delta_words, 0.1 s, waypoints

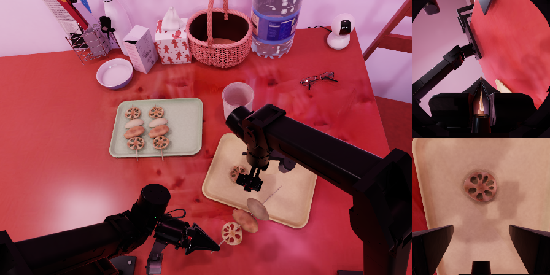R 69 708 286, -1 100 -1, 39 1 92, 75. L -40 680 89, 90 31 -31, -18 91 38, 1. Camera 778, -8 87 49, 100 9 0

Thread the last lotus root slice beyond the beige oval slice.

R left 37 down 22 away 12 ccw 1 close 6 L down 1 tipaway 0 close 1
